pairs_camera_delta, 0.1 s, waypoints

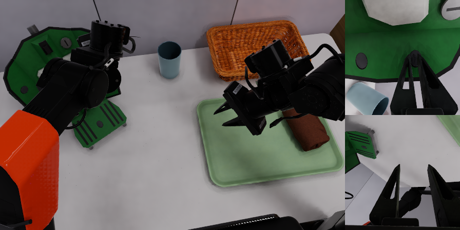R 114 9 564, -54 30 79, 62 77 14, 32. L -192 -155 606, -39 -42 82, -22 -82 -53, 8. Camera 674, 0 -44 -90

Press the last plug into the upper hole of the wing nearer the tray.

R: position x=+0 y=+0 z=+0 rotation rx=-0.4 ry=+0.0 rz=+0.1 grip=-1 | L: position x=+24 y=+21 z=-50 rotation rx=+0.8 ry=+0.4 rz=+0.2 grip=+24
